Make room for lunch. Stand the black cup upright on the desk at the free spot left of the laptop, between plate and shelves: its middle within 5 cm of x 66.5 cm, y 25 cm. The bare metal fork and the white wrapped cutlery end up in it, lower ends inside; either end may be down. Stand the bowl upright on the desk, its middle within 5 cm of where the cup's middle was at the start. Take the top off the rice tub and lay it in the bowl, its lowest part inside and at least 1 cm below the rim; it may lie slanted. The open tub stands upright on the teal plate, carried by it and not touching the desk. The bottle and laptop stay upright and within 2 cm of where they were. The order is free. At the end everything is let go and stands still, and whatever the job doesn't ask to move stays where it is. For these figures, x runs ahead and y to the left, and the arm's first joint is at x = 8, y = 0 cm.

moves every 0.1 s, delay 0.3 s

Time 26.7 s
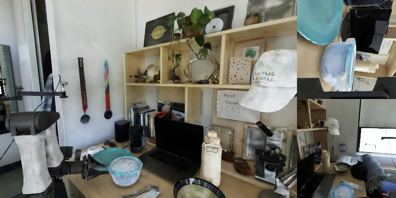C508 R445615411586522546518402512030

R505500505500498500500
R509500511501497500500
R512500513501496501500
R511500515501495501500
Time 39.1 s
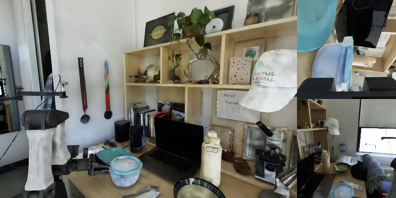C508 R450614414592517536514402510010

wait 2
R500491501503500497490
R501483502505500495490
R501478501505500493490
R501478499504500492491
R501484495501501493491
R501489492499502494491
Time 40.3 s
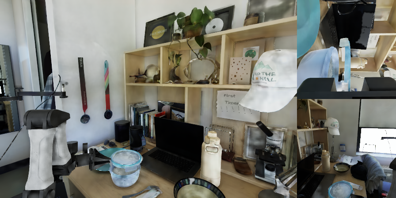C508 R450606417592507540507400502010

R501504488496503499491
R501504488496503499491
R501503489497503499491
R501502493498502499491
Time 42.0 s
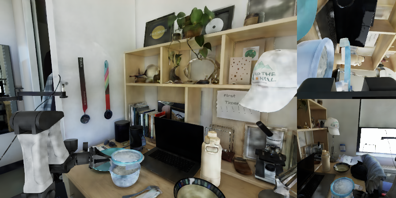C508 R453600412593509537506401509010

R562504480495504507491
R563506481496503508491
R564504482498503507491
R565502484499503507491
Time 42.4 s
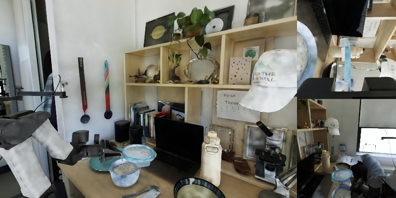C508 R470592404596512527511401504010

R565502483499503506491
R566502482499504506491
R566502480499505506491
R563500481500505505491
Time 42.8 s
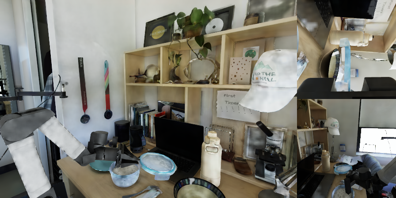C508 R491594393597519513519402505010

R560498481501505504491
R547497487501503503491
R536498492500501502491
R524498497500499502491
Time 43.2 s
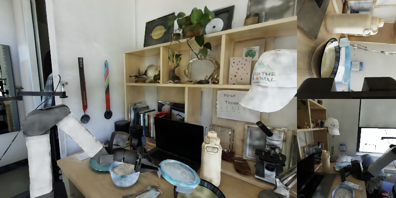C508 R509596384597524503524403503010

R518499499500499502491
R512498501
R509497502
R507497503
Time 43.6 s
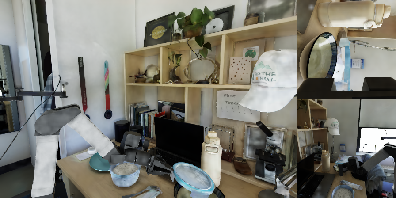C508 R522596378597526498526403502010

R506497503
R506496503
R506496503
R505496502
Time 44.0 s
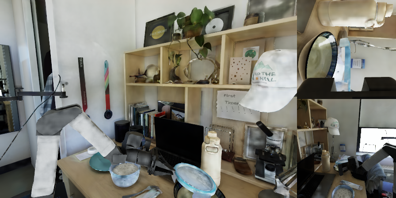C508 R523596378596527497527404502010

R503499501
hold
R500502500
hold
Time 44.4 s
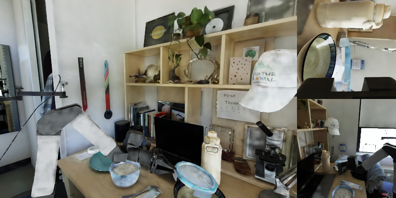C508 R525595379596526498526404501010

hold
hold
hold
R503512500501500504491
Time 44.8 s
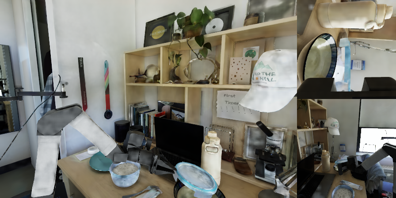C508 R525596379596528499528404502010

R506524500501499508491
R510533499501500510491
R512536499501500510491
R509531499502500508491
R506524500502500504491
R502521501502500503491
R500521501501500502491
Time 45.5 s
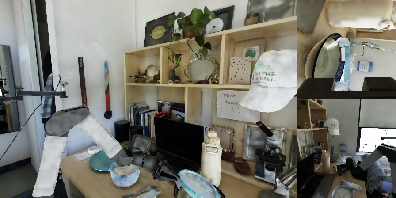C508 R528605378593536498536407502010

R500513501
R499508501
R498506501501500500519
R498506501501500501519
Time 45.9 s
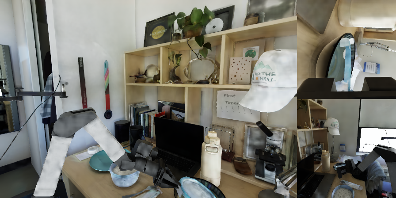C508 R529611377592540498540408502010

R498506502501500501518
R498505501
R498504501
R498503502
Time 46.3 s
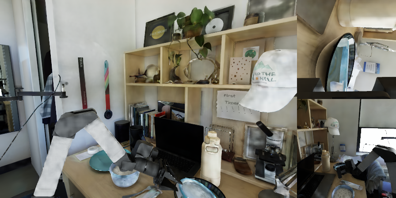C508 R529612378592540498540408502030

R498502501
R498502501
R498502500
R498502500
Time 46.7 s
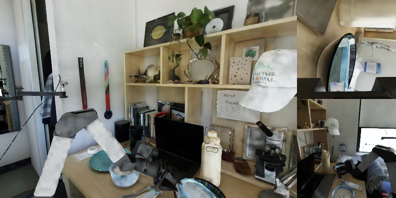C508 R529613378592540498540408501028

R499502499
R499502499
R499502500
hold
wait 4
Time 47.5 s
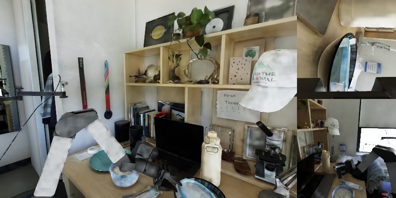C508 R529613377592540498540408501028

R484508498500500507500
R469515496499501515500
R454516496498500521500
R447509499498499523500
R441508500496496527518
R441504500495493528518
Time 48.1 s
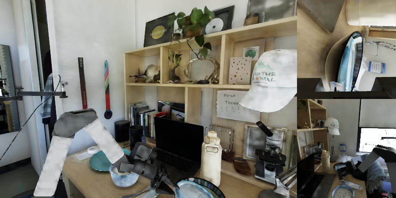C508 R525616377589545497545411501028

R448478500496489524510
R455455502498486519500
R449450510499480515500
R443452518499476511500
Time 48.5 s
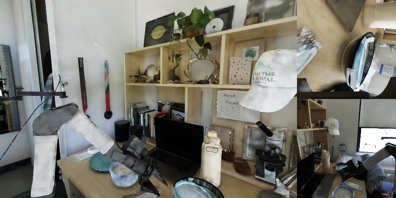C508 R510615377578563500562422505048

R427481522496472513500
R417506523493470515500
R412525520491471517500
R412530517490472517500
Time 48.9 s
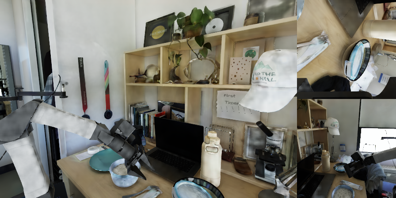C508 R497598381571569514567427515047

R419523518492473513500
R425516518494473510500
R437512515495477508500
R448510511495481506500
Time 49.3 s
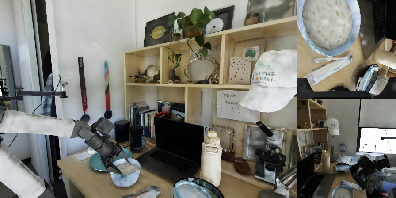C508 R471602390556577531566437540047

R465508504496488505500
R477507499497493504500
R488504495497498503500
R493502494
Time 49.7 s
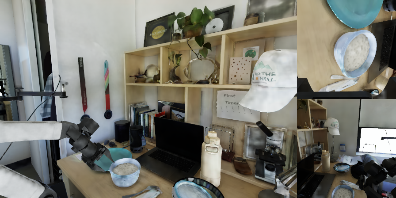C508 R452604398541581542556441559047

R494501494
R495501494
R496500494
R497500494
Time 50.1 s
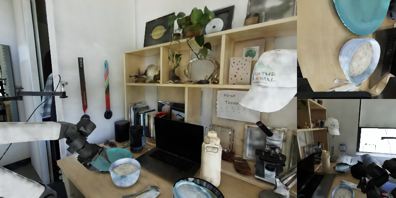C508 R449605399538582542555443562047

R497499495
R498499497
hold
hold
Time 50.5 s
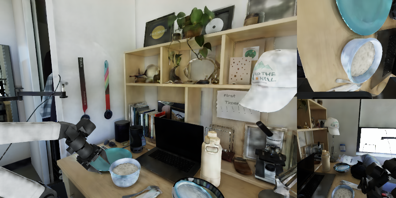C508 R448606398537583541555445562047

hold
R501498501
R501498501
hold
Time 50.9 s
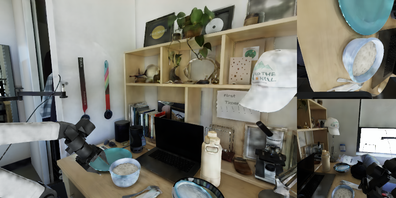C508 R448606397537584540556446563047

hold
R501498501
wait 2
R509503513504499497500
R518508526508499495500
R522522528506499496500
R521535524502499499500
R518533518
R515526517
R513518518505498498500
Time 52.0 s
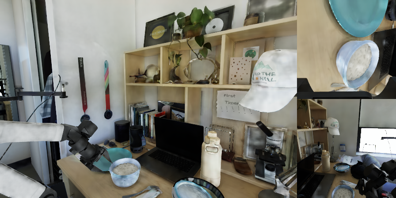C508 R451609403539582543554442561047

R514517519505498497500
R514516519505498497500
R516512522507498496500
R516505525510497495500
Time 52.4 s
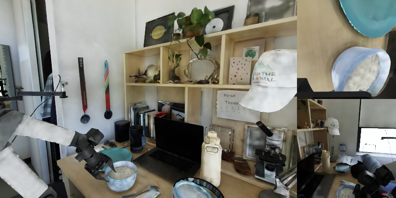C508 R453621403536586536557449564047

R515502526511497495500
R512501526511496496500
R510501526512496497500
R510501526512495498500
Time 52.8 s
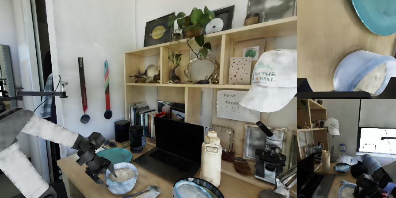C508 R454624401537587532558452565048

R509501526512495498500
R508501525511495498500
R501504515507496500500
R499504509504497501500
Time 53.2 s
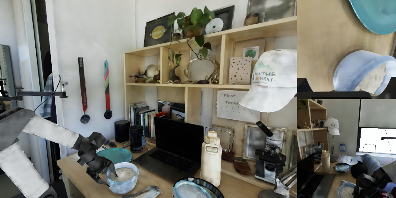C508 R455624402538587532558451565048

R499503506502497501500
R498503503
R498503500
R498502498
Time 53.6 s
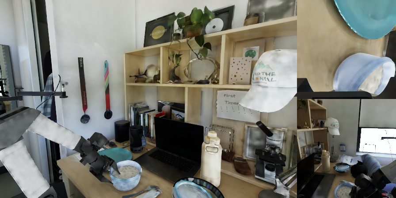C508 R458625408539583540555444562047

R498502497
R498502497
R498502497
R498502497
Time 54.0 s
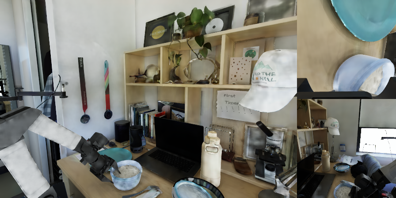C508 R458625409538582542554443562047

R498502497
R498502497
R498502497
R500502492499502501500
R501502487499503501500
R503503484499504501500
R505504481498507501500
R505504482497507500500
R504504483496507499500
R504504483496507499500
R505504483496507499500
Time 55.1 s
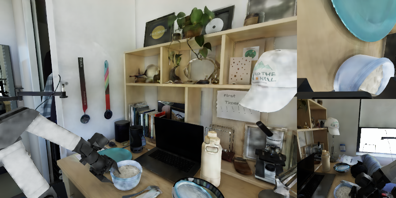C508 R458625408536582545555443561047

R504504483496507499500
R504504483495507499500
R504504483495507499500
R504504484495507499500
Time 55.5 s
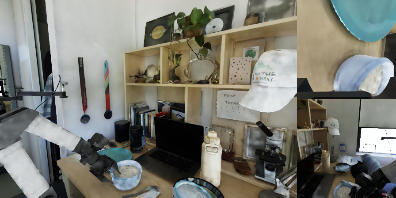C508 R458625408536582545555442561047

R503504485495506499500
R502504488496505500500
R500503492497503501500
R498503495
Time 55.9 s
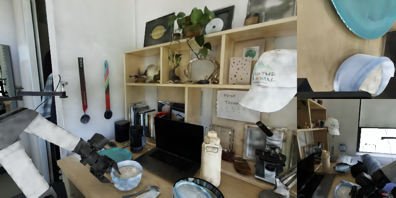C508 R458625407538582544556442560047

R497503497
R497503498
R497503499
R498502500
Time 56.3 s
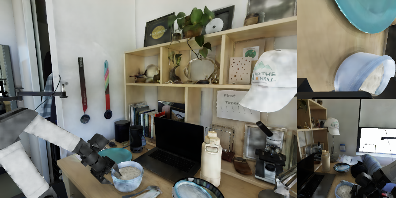C508 R459625405541582541557443559047

R498502500
R498502500
R498502500
R498502500
R498502500
R498502500
R498502500
R498502500
R498502500
R497498498
R495494497499499502500
R498492495499501501500
R501491496500501500500
R506491499502502498500
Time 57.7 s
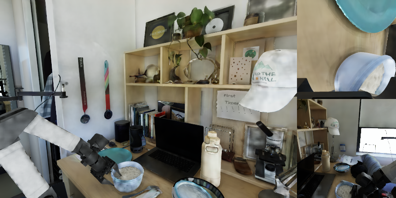C508 R459625404540582540558443559047

R509492499504502497500
R507498501503501498500
R505503503502500498500
R503503506502499498500
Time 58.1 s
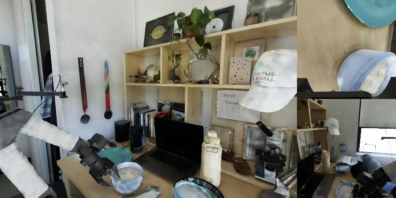C508 R459625400540584536561446558047

R503502507503498498500
R503501507503498497500
R503501507503498497500
R502502507502498498500
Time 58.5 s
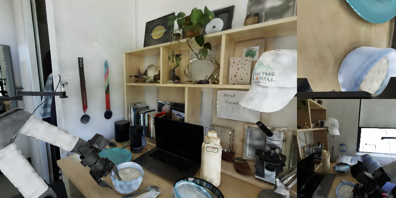C508 R459625399540585535562447557047

R502502507502498499500
R502502507502498499500
R502501507503498498500
R502500507503498498500
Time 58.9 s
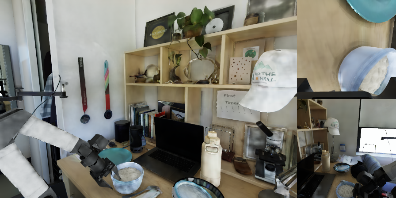C508 R460625399541584535562446557047

R502500507503498498500
R502502507502498499500
R502502507502498499500
R502502507502498499500
R502501507503498498500
R502500507503498498460
R502500507503498498460
R499504505501497500467
R498505507501496501481
R497504508502496501482
R498504508502496501482
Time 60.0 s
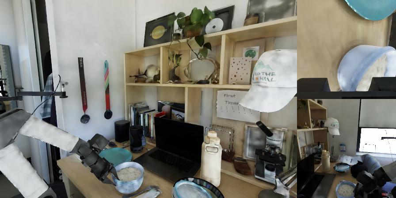C508 R461624399543583535562444555019

R498503508502496500490
R499488507502496499490
R500471506502497498490
R503447510505497495490
R509422517509498491484
R514403541517494485484
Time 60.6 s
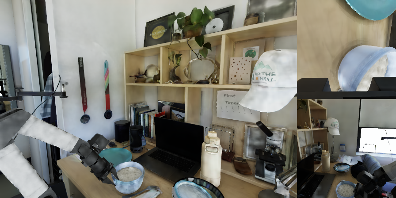C508 R460624398542584534563446556018

R521387566526490479485
R519392594532483475490
R514401614535478474490
R507416621535476477490
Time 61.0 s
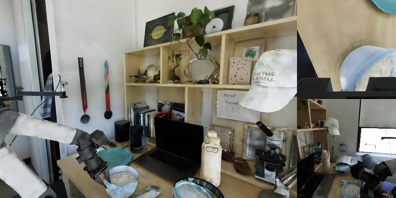C508 R453619389531593520570464562016

R502428621533476480490
R500431622534477482490
R498427627537476482490
R497419637542475482490
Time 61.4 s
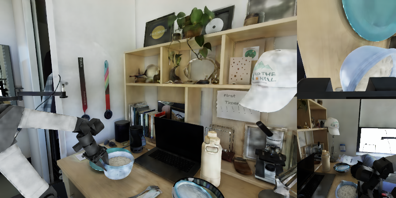C508 R449610403528592527558461571016

R496413645547474482490
R497422642548477483490
R497431636548480484490
R501450611544485486490
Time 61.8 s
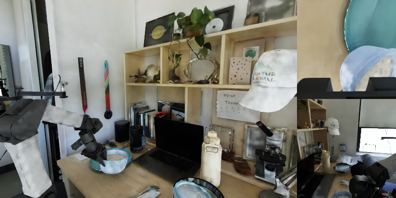C508 R441614421519594528543467584016

R504463591540489487490
R507462580540491488490
R507461575539492488490
R505470566533493491490
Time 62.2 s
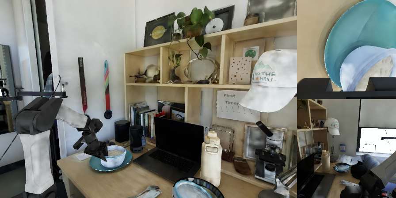C508 R438619437515592536531461587015

R501480558527493493490
R496489547520493496490
R493497536514492499490
R491503528510492500490
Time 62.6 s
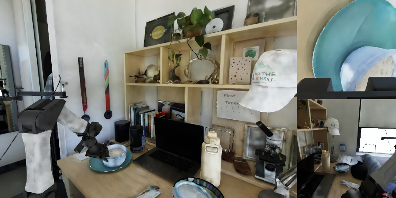C508 R439622442519588544527452583015

R489509523507492501490
R489508523507492501540
R489507524508492501540
R489507523507492501538
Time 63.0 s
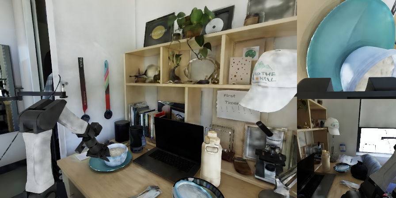C508 R440622444520586547527449582015

R488503522507492502516
R489499526509492502500
R489498526509492502500
R489499525508492502500
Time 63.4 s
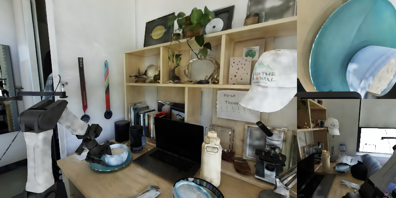C508 R440625443520587546527450583058

R489499525508492502500
R489499525508492502500
R489499525508492502500
R489499525508492502500
R489499525508492502500
R489499525508492502500
R489499525508492502500
R489499525508492502500
R500500500500500500500
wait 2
R499500503
R499500503
R499494502498499501500
R499489502495499502500
R498476498495501502500
R496465497497501502500
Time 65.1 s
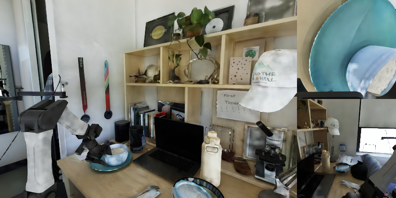C508 R440625443520587546527450583056

R495450495504506503500
R495436494510511503500
R503436492514523505500
R512443491515533507500
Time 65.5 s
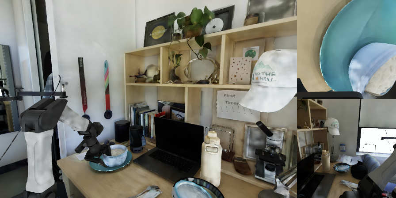C508 R439623438518592534531462587056

R522457490515541510500
R526465491516546511500
R529468494517548510500
R531469498518549510500
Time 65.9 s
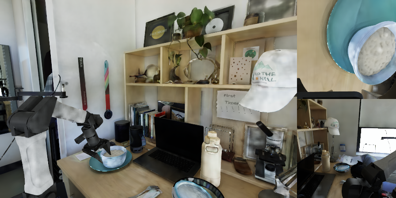C508 R441611427520594527555467576056

R534475502518550509500
R537480504517550509500
R539485505517550508484
R541487507516549506484
